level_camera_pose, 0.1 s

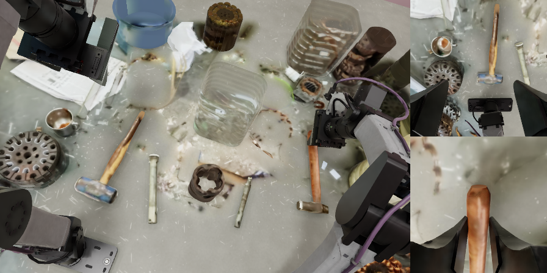R 435 671 368, 2 89 45, 100 1 -7, 27. L -172 411 341, 14 89 43, 96 -1 -28, 87. Camera 709, 13 87 47, 99 -15 0
R609668342502589545600501493027 L457603335514589543596499472087

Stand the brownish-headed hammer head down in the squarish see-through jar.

R610644343506584554599500489000
